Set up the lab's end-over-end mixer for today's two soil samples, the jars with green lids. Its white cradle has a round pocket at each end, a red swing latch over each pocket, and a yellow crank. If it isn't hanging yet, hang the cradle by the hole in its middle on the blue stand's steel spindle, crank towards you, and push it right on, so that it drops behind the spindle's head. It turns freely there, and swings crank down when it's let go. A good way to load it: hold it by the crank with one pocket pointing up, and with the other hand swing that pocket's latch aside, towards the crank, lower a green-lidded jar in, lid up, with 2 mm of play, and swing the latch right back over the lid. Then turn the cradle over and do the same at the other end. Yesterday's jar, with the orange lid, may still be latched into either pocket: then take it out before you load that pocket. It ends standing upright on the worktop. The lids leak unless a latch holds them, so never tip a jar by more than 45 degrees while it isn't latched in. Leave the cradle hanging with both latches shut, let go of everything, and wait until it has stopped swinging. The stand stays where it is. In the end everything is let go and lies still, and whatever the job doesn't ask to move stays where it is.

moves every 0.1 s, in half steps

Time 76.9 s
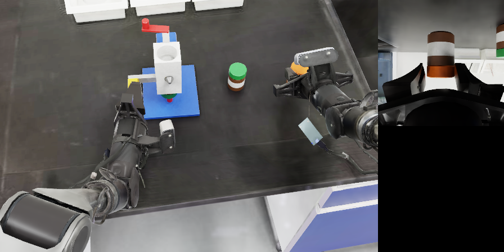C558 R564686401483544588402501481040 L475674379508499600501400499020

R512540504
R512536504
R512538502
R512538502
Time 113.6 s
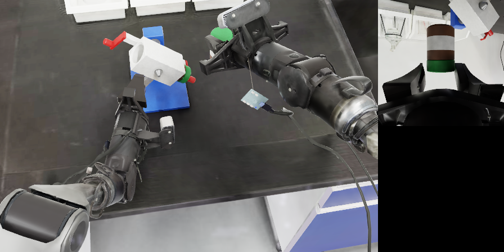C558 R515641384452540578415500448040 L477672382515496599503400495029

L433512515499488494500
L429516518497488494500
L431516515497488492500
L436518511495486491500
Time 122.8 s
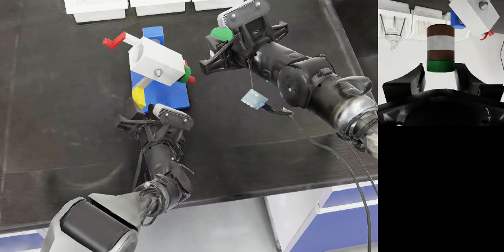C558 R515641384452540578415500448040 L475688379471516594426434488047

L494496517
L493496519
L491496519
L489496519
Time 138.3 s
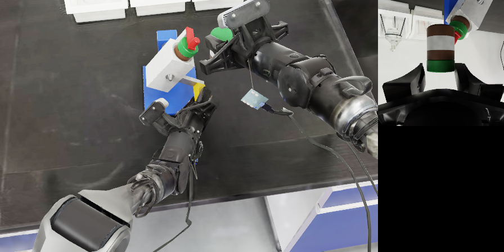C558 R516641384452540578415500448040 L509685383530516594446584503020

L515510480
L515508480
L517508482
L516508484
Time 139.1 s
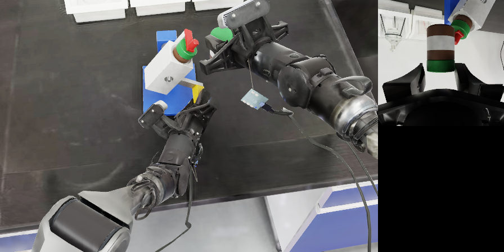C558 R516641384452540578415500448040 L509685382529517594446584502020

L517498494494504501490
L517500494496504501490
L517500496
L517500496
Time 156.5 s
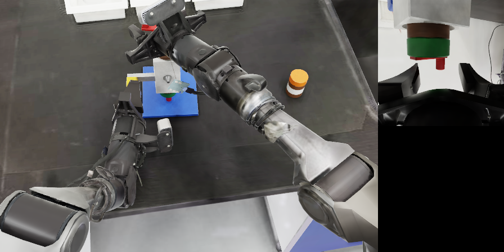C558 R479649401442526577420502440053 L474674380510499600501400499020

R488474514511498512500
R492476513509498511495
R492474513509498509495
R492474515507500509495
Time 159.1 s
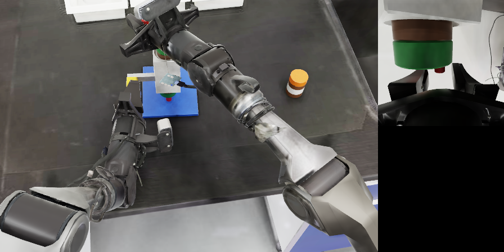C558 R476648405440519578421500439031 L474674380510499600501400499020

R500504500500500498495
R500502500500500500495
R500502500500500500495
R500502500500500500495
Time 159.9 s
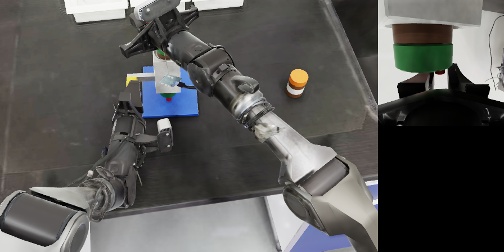C558 R476648405440519578421500439017 L474674380510499600501400499020

R500498500500500500495
R500500500500500500495
R498498498500500500495
R498498498500500500495
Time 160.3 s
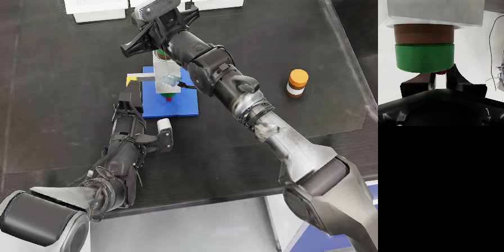C558 R476648405440519578421500439013 L474674380510499600501400499020

R498498498500500500495
R498498498500500500509
hold
hold
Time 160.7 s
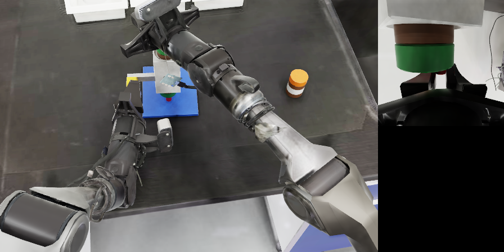C558 R476648405440519578421500439013 L474674380510499600501400499020

hold
hold
R497502492498500498500
R498502484497498495500
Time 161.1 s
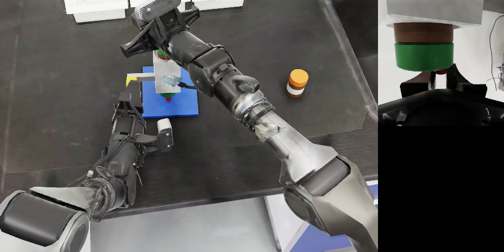C558 R477648405440520578421500439013 L474674380510499600501400499020

R499504476493498495500
R500506472493498493500
R506506469491498495500
R511508467491498493500
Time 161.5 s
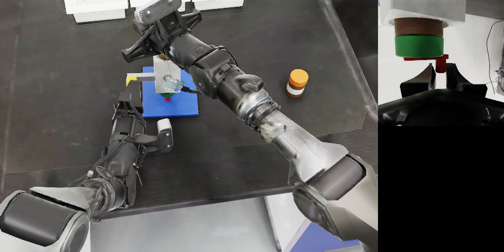C558 R478648400441525576421500439013 L474674380510499600501400498020

R520508470491498493500
R528508474491500493500
R537510479491502493500
R544510486489504492500
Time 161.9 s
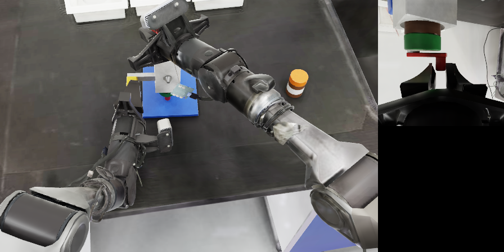C558 R482648394441531575421500438013 L474674380510499600501400498020

R547510494491506493500
R550512501491506493500
R548512507491508495500
R543512512493506495500
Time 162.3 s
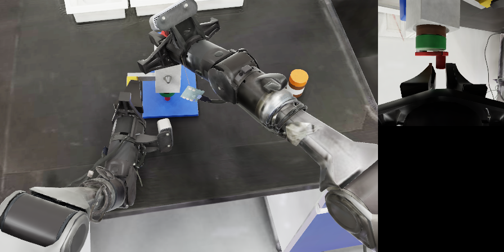C558 R486648392443536574421500439013 L474674380510498600501400498020

R535512513494506497500
R530512514496506497500
R526512516496506497500
R524512515
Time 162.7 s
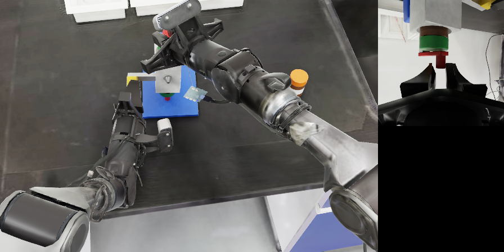C558 R488648391444537574420500440013 L474674380510498600501400498020

R524512515
R522512515
R524512515498504498514
R524510515498504498511
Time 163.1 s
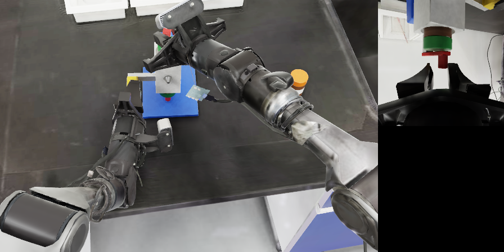C558 R490648392445537575419500441022 L474674380510499600500400499020

R519510507500502498505
R509510495
R515506478
R519502464
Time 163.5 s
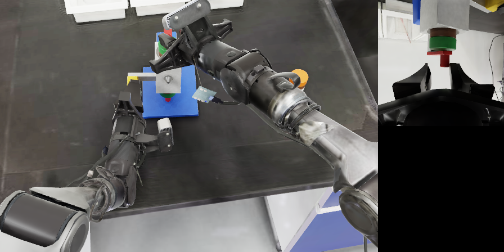C558 R493648391446537575419500441025 L474673380510498600501400498020

R532500456496500497500
R539502455494500497500
R554506443491502495500
R566512434489504494500
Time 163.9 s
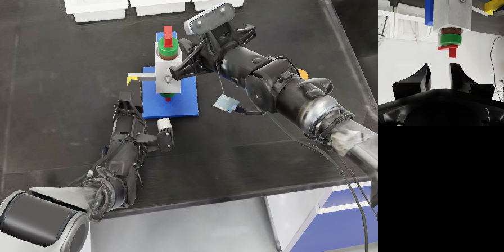C558 R504644383448540576417501444025 L474674380510499600500400498020

R577516428489504494500
R582518429489506494500
R582522429489506494530
R582526429489508494530
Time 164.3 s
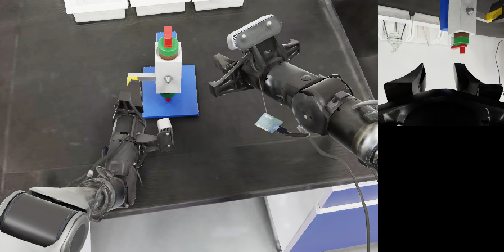C558 R521640371453543578415501448045 L474674380510499600500400498020

R547532452491504495516
R513538478490500497500
R489546494491498495500
R484550500491496495500
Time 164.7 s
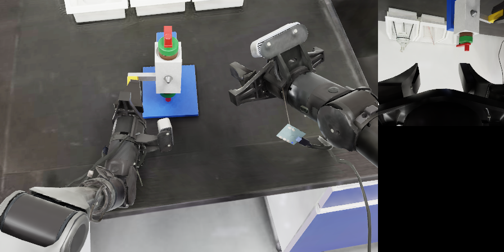C558 R527638366455542579413501450053 L474674380510499600500400498020

R482550500488498496500
R482550502491496495500
R482544502490498497500
R486536500492498497500
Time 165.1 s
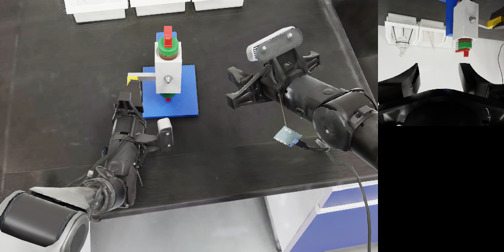C558 R526642366455545577414500450053 L474674380510499600500400498020

R490522499
R494510499
hold
hold
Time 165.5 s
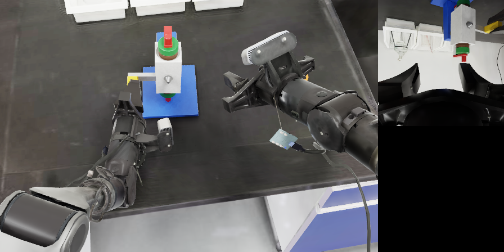C558 R525644366455547576414500449053 L474674380510499600501400498020

hold
hold
L498506502501498492500
L498510502502498484500
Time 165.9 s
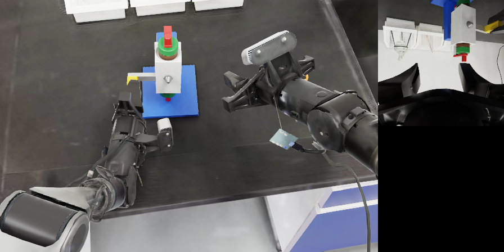C558 R525644366455546576414500449053 L474674380509498600500400498020

L500524502499482462500
L501536504498468441500
L505542505495468431500
L510540503498476427500
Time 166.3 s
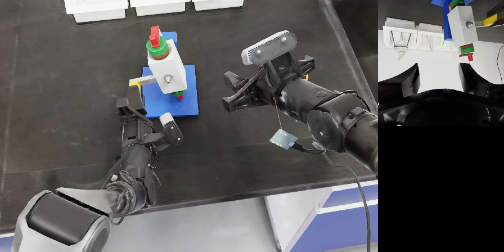C558 R525644366455546576414500449053 L474679380493500600471404498020

L518540502494480426500
L524540503490478426500
L529540506488482424500
L535536507488486424500
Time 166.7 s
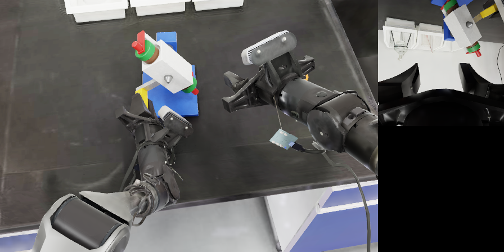C558 R525644366455546576414500449053 L476686380480511597437423496020

L541532508490492424500
L546528506494498425500
L550522507496502425500
L553518507498504425500
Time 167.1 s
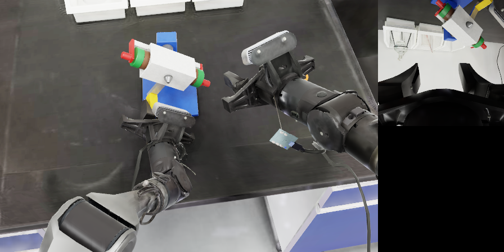C558 R525644366455546576414500449053 L481691381481522596414449494020

L557512508498504425500
L559508508496504425500
L553502507497506435500
L548498507497506447500
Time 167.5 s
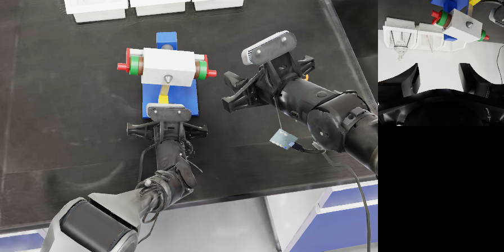C558 R525644366455546576414500449053 L487694381488529595402484493020

L536494505499506465500
L526492504501506480500
L520492503501506490500
L518492504501506492500
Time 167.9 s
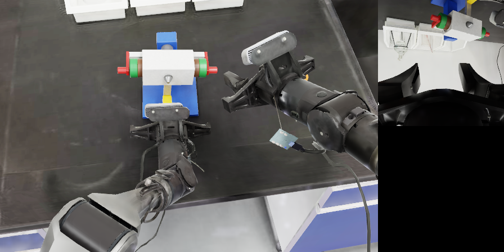C558 R525644366455546576414500449053 L490694381492531595400496492020

L518492504501506494500
L518492504501506494500
L516492502501506496500
L512492502
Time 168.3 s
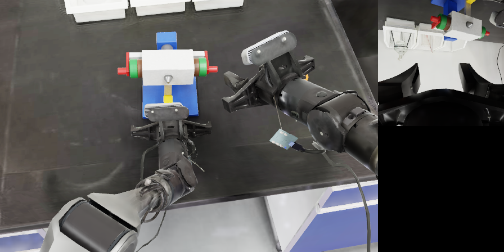C558 R525644366455546576414500449053 L490694381493532595400500493020

L510492501
L510492501
L508492501
L508492501
L506492501
L506494501
L506494501
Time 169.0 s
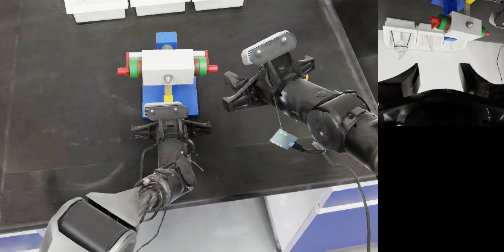C558 R525644366455546576414500449053 L491694382494532594400500494020

L504494501
L502494500
L502494500
L502494500
L502496500
L502496500
L502494500
L502496500
L502496500
L502496500
L502496500
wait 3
L500496500502500500524
L500496500502500500524
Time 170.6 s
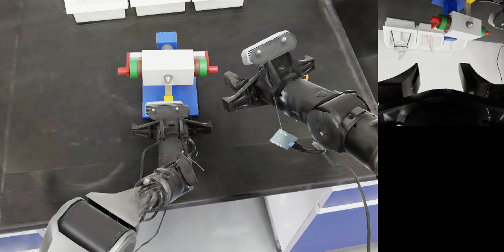C558 R525644366455546576414500449053 L491694382495532595400499495030

L498500500500498498513
L494510497
L492512497
L492512497
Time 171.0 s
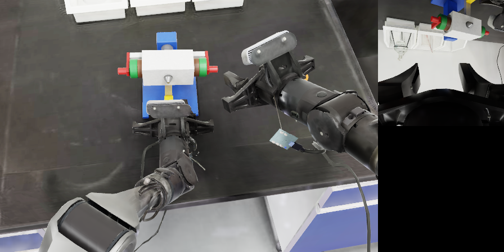C558 R525644366455546576414500449053 L492692382495530595400499495043

L494502471
L498494443
L498484425498502500500
L499476421502506502500
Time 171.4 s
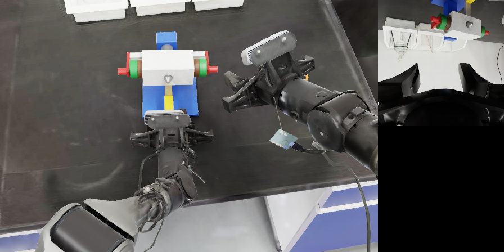C558 R525644366455546576414500449053 L491690373495532595400498495043

L481470421503516505500
L468466421507526509500
L455460417507536505500
L443456415508542503500
